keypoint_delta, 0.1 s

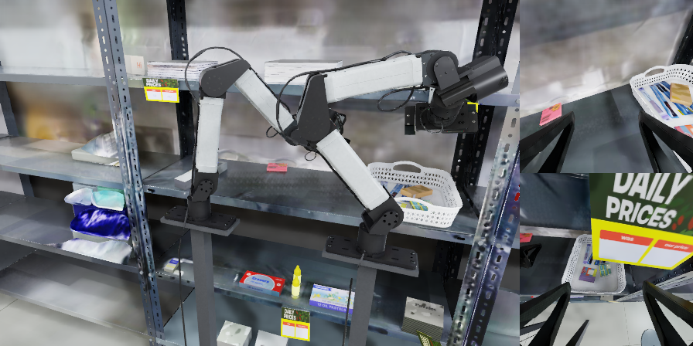R 429 183 805, 34 52 78, 94 -12 -33, 98. L 237 294 1057, 48 28 83, 83 17 -53, 86. Camera 473, 0 35 94, 100 -1 0

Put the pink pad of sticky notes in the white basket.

R461554514485499499490487521 L432516522494516503477530496
